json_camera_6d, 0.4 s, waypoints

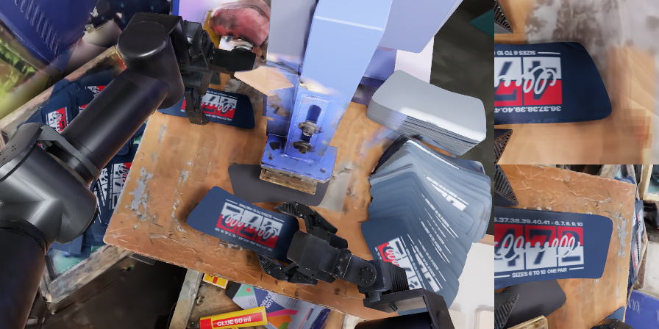R 40 129 784, -63 -17 76, 38 -92 11, 89. L -85 -138 930, 13 33 94, -24 93 -29, 93. Camera 841, 0 -32 -95
{"right": {"position": [0.040, 0.129, 0.784], "rotation": [-0.677, -0.365, -0.639, 0.385, -0.916, 0.115], "gripper": 0.089}, "left": {"position": [-0.085, -0.138, 0.930], "rotation": [0.962, 0.189, -0.198, -0.242, 0.926, -0.289], "gripper": 0.093}}

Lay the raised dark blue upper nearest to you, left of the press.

{"right": {"position": [0.029, 0.127, 0.784], "rotation": [-0.675, -0.370, -0.639, 0.377, -0.917, 0.134], "gripper": 0.086}, "left": {"position": [-0.086, -0.138, 0.931], "rotation": [0.962, 0.191, -0.197, -0.243, 0.927, -0.286], "gripper": 0.092}}
